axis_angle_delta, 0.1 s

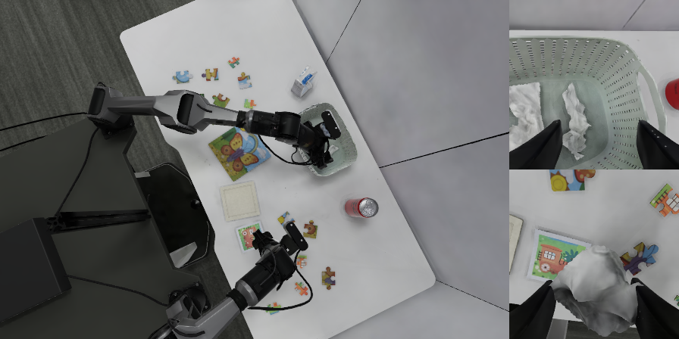R 272 -253 126, 1 0 -100, 21 -98 0, 57. L 534 -60 111, 50 -35 -79, -17 -94 31, 57. Camera 275 -124 1032, 5 10 -99, 91 -40 1

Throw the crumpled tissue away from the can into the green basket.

right position: 3.6 3.5 4.9; rotation: 0.31 -0.95 0.05 9.6; gripper: 5.2
left position: -0.7 1.3 2.7; rotation: -0.35 0.43 0.83 2.8; gripper: 5.7
